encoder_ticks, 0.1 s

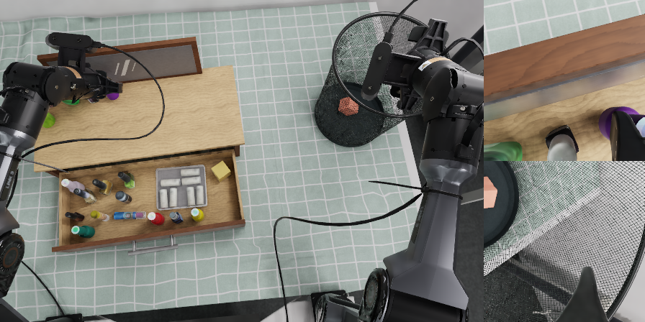R joints -21 92 -97 6 53 -95, 438 -426 325, 69 -20 -70, 67 -19 72, 61. L joints -17 118 -113 2 58 -4, 515 158 184, 49 -11 -87, -23 -97 0, 17. Camera 124 -103 842, 28 -3 -96, -9 -100 1
1809,3092,949,2116,2649,972,61,1855,3390,763,2069,2711,2002,17

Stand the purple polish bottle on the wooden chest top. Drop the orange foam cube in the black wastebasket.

1808,3055,949,2124,2704,1040,63,1857,3388,793,2069,2683,2005,0
